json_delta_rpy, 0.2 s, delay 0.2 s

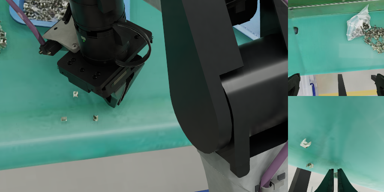R 315 -136 20, -27 -25 -93, 71 -70 -2, 4. L 275 277 316, 49 1 -87, 2 -100 -1, 90. Camera 3 3 714, 40 -23 -89, -9 -97 21

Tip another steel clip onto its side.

{"right": {"position": {"x": -0.1, "y": -0.4, "z": -0.5}, "rotation": {"roll": -0.1, "pitch": 0.1, "yaw": 0.1}, "grip": 0.00}}
